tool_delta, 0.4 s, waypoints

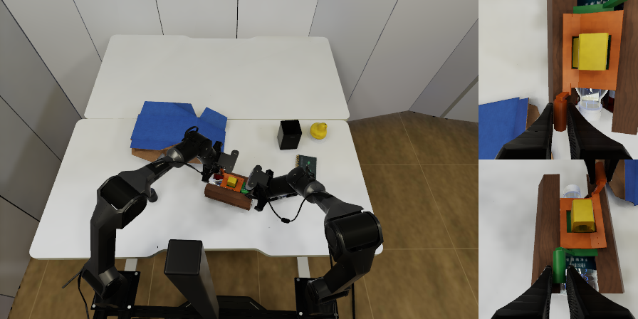R 61 887 438, -60 77 20, 32 0 95, 12. L -48 882 529, 23 95 20, -31 26 -91, 12. Camera 997, 2 84 54, 100 -3 0

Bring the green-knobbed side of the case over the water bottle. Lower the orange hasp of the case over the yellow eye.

R501496502501500499488 L499500503499501498488
